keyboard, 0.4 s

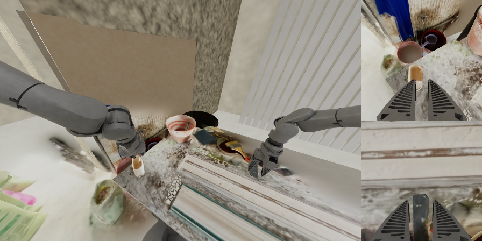R 463 604 369, 0 100 -1, -87 0 50, 60. L -230 468 377, -16 91 39, 93 0 38, 31. Base. Camera 638, 0 54 84, 100 -1 0

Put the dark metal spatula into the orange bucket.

R> d1 f6 s1 x1
